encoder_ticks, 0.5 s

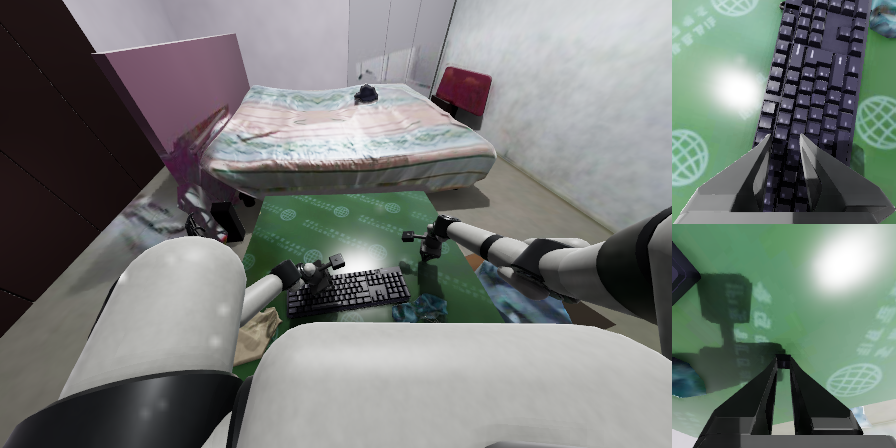R joints -31 26 -39 -56 -27 30 -59, 537 -289 27, -1 0 -100, 92 -39 -1, 15. L joints 3 44 -33 -114 -10 35 -41, 419 87 36, 19 -50 -85, -94 -35 0, 34. Torso joints 398. Base. Camera 63 57 695, 71 1 -71, 1 -100 -1
1690,2342,1605,1408,1742,2394,1372,15,2080,2552,1677,750,1940,2444,1585,34,398,0,0,2048

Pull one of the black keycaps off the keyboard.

1697,2306,1646,1470,1706,2359,1378,0,2080,2552,1677,750,1940,2444,1585,35,398,0,0,2048
